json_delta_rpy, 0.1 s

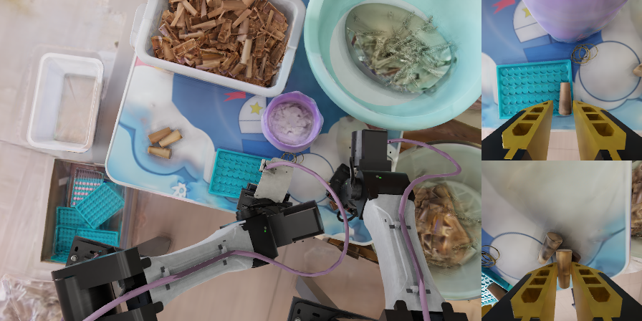R 267 -170 33, 0 0 -100, -34 -94 0, 18. L 227 -16 40, 43 3 -90, 1 -100 -2, 27. Camera 196 27 963, 9 2 -100, 26 -96 0

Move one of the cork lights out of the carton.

{"right": {"position": {"x": -0.1, "y": 0.0, "z": 3.4}, "grip": 0.12}, "left": {"position": {"x": 1.9, "y": 10.9, "z": 4.8}, "rotation": {"roll": -0.5, "pitch": 0.1, "yaw": -1.5}, "grip": 0.27}}
